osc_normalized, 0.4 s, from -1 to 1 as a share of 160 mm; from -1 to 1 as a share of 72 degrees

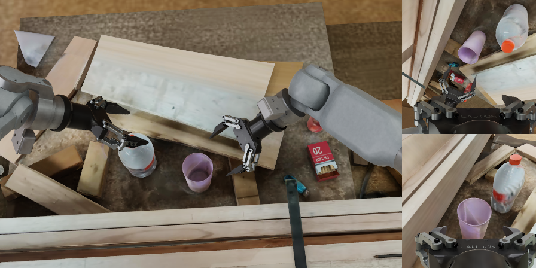R 472 -38 152, -23 67 -71, 94 33 1, 101. L 494 133 320, 6 -73 -68, 83 42 -37, 101. Camera 111 25 1297, 35 -2 -94, -6 -100 0

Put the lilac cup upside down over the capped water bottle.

[0.004, -0.001, -0.007, -0.001, 0.002, 0.005, -0.99, -0.001, 0.004, 0.001, -0.007, 0.000, 0.004, -1.00]
